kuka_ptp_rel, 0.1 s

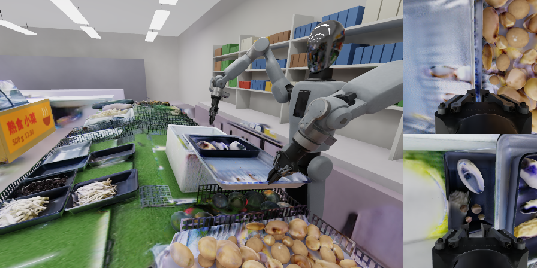R joints -86 -64 11 103 -34 32 31, 462 -359 285, 31 34 -89, -3 94 35, 23. L joints 94 37 -35 -102 39 -39 0, 502 303 231, 30 -35 -89, 12 94 -33, 10. Camera 929 792 593, -31 -90 -29, -95 33 0

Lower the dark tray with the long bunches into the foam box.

R: PTP_REL {A1 0.89, A2 -2.54, A3 -1.52, A4 -0.03, A5 0.28, A6 0.00, A7 2.85}
R: GRIP(28.4)
L: GRIP(0.0)
